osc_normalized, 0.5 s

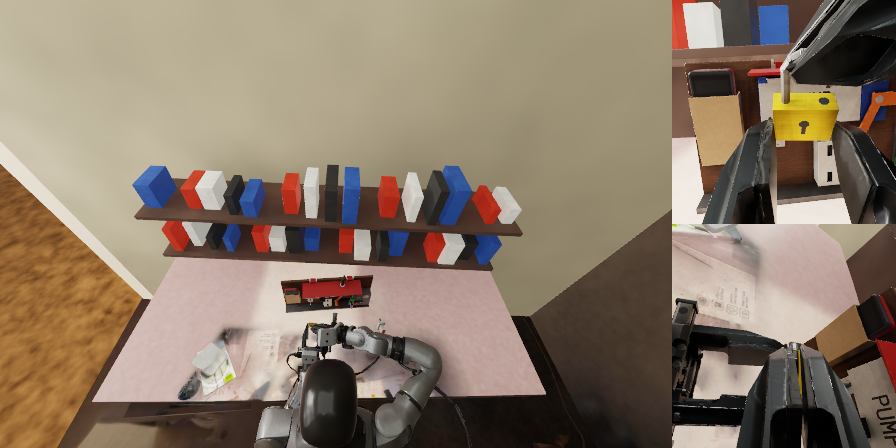R 266 77 175, 28 88 -39, 82 -1 57, 4. L 285 82 137, 94 0 33, 2 -100 -4, 30. Camera -69 12 1021, 70 1 -72, 4 -100 3

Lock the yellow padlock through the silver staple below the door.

[-0.009, 0.006, 0.003, 0.000, 0.003, 0.004, 0.46, 0.004, 0.006, -0.006, 0.005, 0.003, 0.003, 0.54]
